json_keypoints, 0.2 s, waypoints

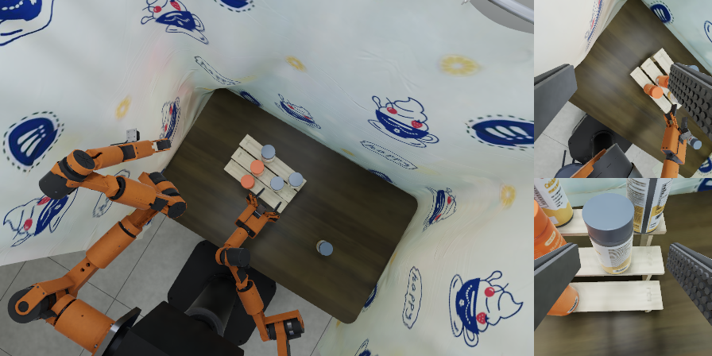R 520 26 189, 75 -10 -65, -15 -99 -2, 71. L 460 371 533, 31 2 -95, 63 -76 18, 73. Camera 457 7 1520, 9 5 -100, 51 -86 0
{"right": {"points": [429.9, 37.8, 267.5, 526.9, 71.1, 190.5, 513.5, -18.8, 188.4]}, "left": {"points": [422.6, 368.2, 646.8, 488.6, 336.1, 541.1, 430.4, 406.2, 524.1]}}

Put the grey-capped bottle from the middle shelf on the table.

{"right": {"points": [432.6, 50.0, 273.5, 530.2, 83.7, 196.9, 517.8, -7.6, 196.4]}, "left": {"points": [422.5, 368.1, 646.7, 488.6, 336.2, 541.1, 430.4, 406.2, 524.1]}}
